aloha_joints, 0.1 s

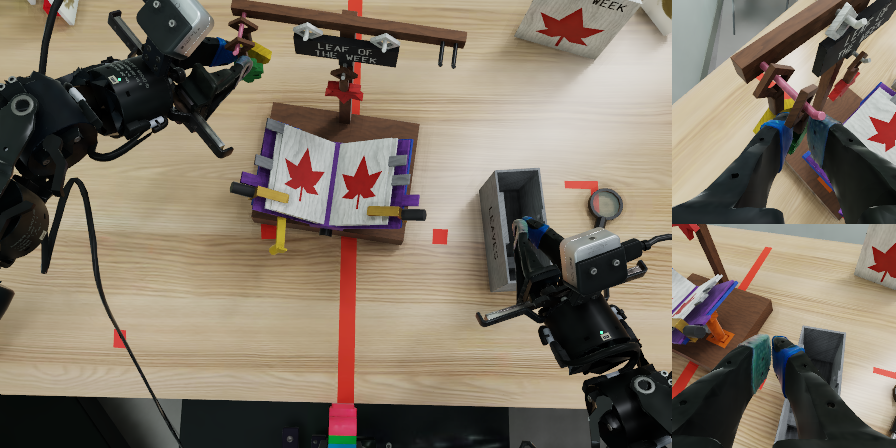R joints -23 62 -27 110 52 -12 12, 276 -177 181, 87 32 -38, 32 -95 -7, 0. L joints -46 -46 49 78 -60 -28 30, 417 103 247, 55 -65 -52, -76 -64 0, 10. Camera 132 7 822, 22 0 -98, 1 -100 0
[-0.802, -0.808, 0.861, 1.367, -1.047, -0.490, 0.519, 0.10, -0.406, 1.080, -0.467, 1.915, 0.908, -0.203, 0.213, 0.00]

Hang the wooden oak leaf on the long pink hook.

[-0.803, -0.807, 0.862, 1.364, -1.047, -0.493, 0.518, 0.21, -0.389, 1.126, -0.469, 1.901, 0.878, -0.172, 0.186, 0.37]
